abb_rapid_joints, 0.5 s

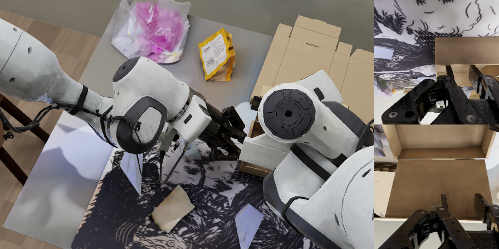R joints -115 -6 129 -142 -52 171 63, 544 -137 163, 51 -5 -86, 0 100 -6, 40. L joints -142 -63 120 -132 19 178 67, 478 -82 59, 3 -76 -64, 100 4 0, 28. Camera 75 -74 960, 42 14 -90, 32 -95 0
T_ROB_R: MoveAbsJ [-114.7,-6.0,129.5,-141.8,-51.9,171.1,62.8], vmax, fine, tool0;
T_ROB_R: g_MoveTo 40.5;
T_ROB_L: MoveAbsJ [-142.1,-62.9,119.5,-131.9,18.8,177.8,67.0], vmax, fine, tool0;
T_ROB_L: g_MoveTo 27.9;

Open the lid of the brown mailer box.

T_ROB_R: MoveAbsJ [-136.2,-15.9,153.2,-123.7,2.0,152.2,12.8], vmax, fine, tool0;
T_ROB_R: g_MoveTo 39.9;
T_ROB_L: MoveAbsJ [-142.6,-63.4,120.1,-131.6,18.9,178.1,67.3], vmax, fine, tool0;
T_ROB_L: g_MoveTo 28.1;
